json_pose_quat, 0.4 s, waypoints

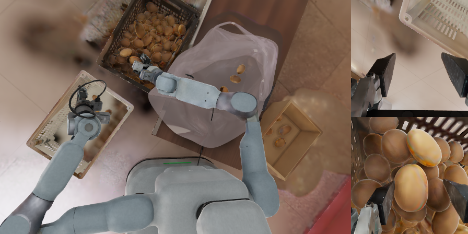R 607 224 246, 54 47 -70, 84 -35 41, 62. L 415 466 416, 49 29 -82, -87 23 -44, 56. Camera 308 200 1468, -1 -15 -99, -2 -99 15
{"right": {"position": [0.607, 0.224, 0.246], "rotation": [0.022, -0.726, -0.569, -0.386], "gripper": 0.062}, "left": {"position": [0.415, 0.466, 0.416], "rotation": [0.294, -0.617, 0.728, -0.052], "gripper": 0.056}}

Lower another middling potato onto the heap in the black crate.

{"right": {"position": [0.609, 0.190, 0.316], "rotation": [-0.007, -0.705, -0.620, -0.343], "gripper": 0.063}, "left": {"gripper": 0.057}}
